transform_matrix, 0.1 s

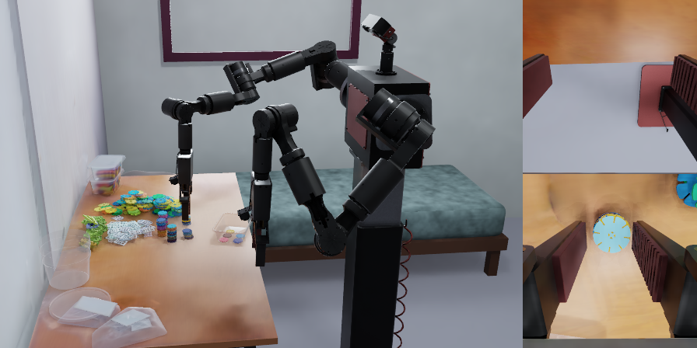R 579 -78 41, 3 0 -100, -10 -99 0, 36. L 383 458 146, 4 -1 -100, 0 -100 1, 86. Camera 514 1776 855, -10 -93 -34, -99 11 0
right matrix: 0.994 -0.101 0.033 0.579 -0.101 -0.995 0.000 -0.078 0.033 -0.003 -0.999 0.041; gripper: 0.036
left matrix: 0.999 -0.003 0.036 0.383 -0.003 -1.000 -0.015 0.458 0.036 0.015 -0.999 0.146; gripper: 0.086

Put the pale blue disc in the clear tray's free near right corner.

right matrix: 0.995 -0.099 0.033 0.578 -0.099 -0.995 0.000 -0.078 0.033 -0.003 -0.999 0.040; gripper: 0.033
left matrix: 0.999 -0.003 0.035 0.383 -0.002 -1.000 -0.015 0.458 0.035 0.015 -0.999 0.146
